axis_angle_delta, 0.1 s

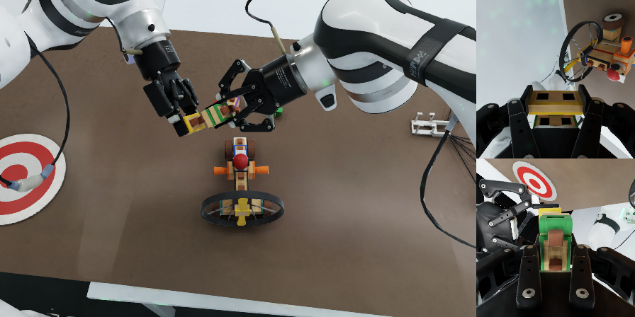R 391 91 304, -24 83 -51, -70 -51 -49, 32. L 378 141 272, -69 -50 -52, 68 -22 -70, 64. Camera -7 8 859, 49 6 -87, 10 -99 -1

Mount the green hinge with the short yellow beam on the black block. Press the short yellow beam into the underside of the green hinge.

right position: 0.4 0.7 0.0; rotation: 0.91 -0.22 0.35 0.9; gripper: 0.0
left position: 0.1 -0.5 0.4; rotation: -0.66 0.60 -0.44 1.0; gripper: 2.3
